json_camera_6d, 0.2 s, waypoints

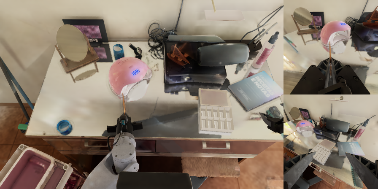R 434 51 696, -26 -31 91, 93 -34 15, 82. L -74 90 923, -9 -53 85, 99 -11 4, 3. Camera 860, -4 -53 -84
{"right": {"position": [0.434, 0.051, 0.696], "rotation": [-0.264, -0.887, -0.379, 0.929, -0.340, 0.147], "gripper": 0.082}, "left": {"position": [-0.074, 0.090, 0.923], "rotation": [-0.070, -0.844, -0.532, 0.994, -0.106, 0.038], "gripper": 0.003}}

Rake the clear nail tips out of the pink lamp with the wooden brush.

{"right": {"position": [0.434, 0.051, 0.696], "rotation": [-0.264, -0.887, -0.379, 0.929, -0.340, 0.147], "gripper": 0.082}, "left": {"position": [-0.045, 0.089, 0.928], "rotation": [-0.114, -0.833, -0.541, 0.981, -0.179, 0.069], "gripper": 0.000}}
